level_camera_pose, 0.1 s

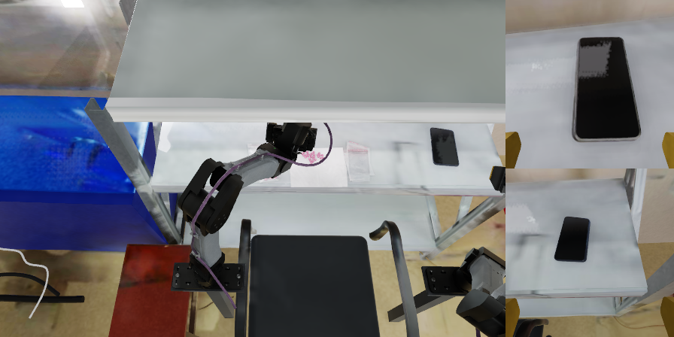R 609 779 433, 2 58 82, 100 3 -4, 93. L 91 919 674, 16 50 85, 98 0 -18, 93. Camera 993, -3 86 50, 100 3 0
R652695358502558582600503496093 L523730418516550585598500482093

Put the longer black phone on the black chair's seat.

L525729420514551585599500483093
